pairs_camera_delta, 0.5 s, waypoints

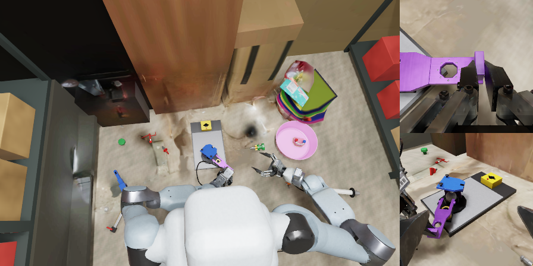R 298 143 1282, -79 -34 51, 53 -80 28, 90. L 186 223 1411, 48 -25 84, 76 60 -26, 9. Camera 1493, -1 -34 -94

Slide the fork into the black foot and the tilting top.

R: position x=+0 y=+0 z=+0 rotation rx=-0.1 ry=+0.0 rz=+0.0 grip=-1 | L: position x=-10 y=-7 z=+4 rotation rx=+0.0 ry=+0.1 rz=-0.1 grip=-9
